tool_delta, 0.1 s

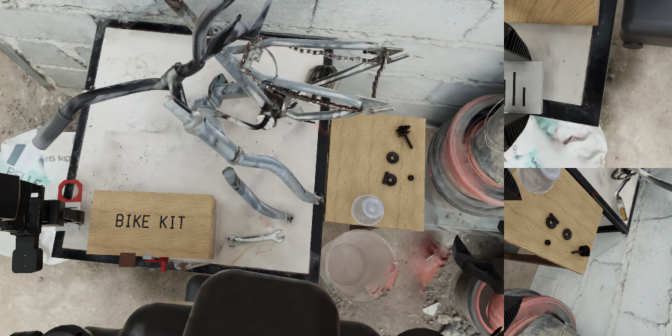R 466 880 69, -24 58 78, 95 -1 30, 94. L -453 1021 97, 0 100 -1, -100 0 -2, 58. Camera 1051, 0 98 22, 100 0 0

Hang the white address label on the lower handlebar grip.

L498500487500499500459
